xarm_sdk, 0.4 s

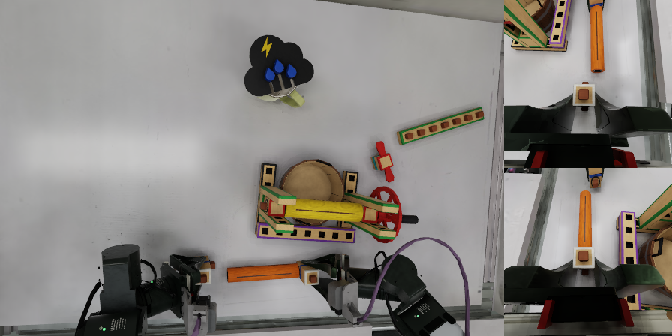R 189 -39 29, -6 90 -43, 100 6 -1, 31. L 204 192 39, 9 -85 -52, -99 -3 -12, 31. Camera 449 208 702, -5 -17 -98, 4 -99 16
right.set_servo_cartesian([189.4, -38.5, 28.9, -179.3, -64.4, 92.9])
right.set_gripper_position(306)
left.set_servo_cartesian([203.7, 191.8, 39.1, -167.3, -58.1, -99.0])
left.set_gripper_position(304)

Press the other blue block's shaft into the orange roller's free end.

right.set_servo_cartesian([189.4, -38.3, 28.9, -179.3, -64.5, 93.0])
right.set_gripper_position(188)
left.set_servo_cartesian([180.9, 177.7, 36.1, -180.5, -61.8, -87.0])
left.set_gripper_position(194)
